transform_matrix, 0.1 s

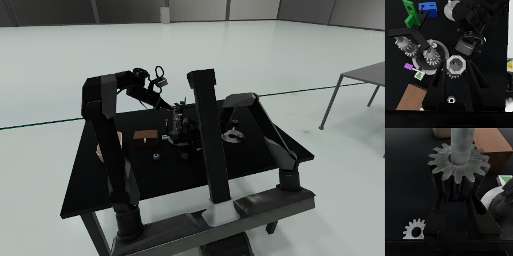R 322 80 77, 26 92 -31, 96 -27 2, 22. L 324 106 274, 16 -79 -59, -98 -18 -2, 26. Camera -512 246 680, 81 -25 -53, -29 -96 0
right matrix: 0.066 0.964 0.258 0.322 0.301 -0.266 0.916 0.080 0.951 0.017 -0.308 0.077; gripper: 0.022
left matrix: 0.087 -0.984 0.157 0.324 -0.581 -0.178 -0.794 0.106 0.809 -0.023 -0.587 0.274; gripper: 0.026

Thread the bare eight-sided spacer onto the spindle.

right gripper: 0.000
left matrix: 0.080 -0.983 0.164 0.327 -0.574 -0.179 -0.799 0.097 0.815 -0.030 -0.579 0.276; gripper: 0.015
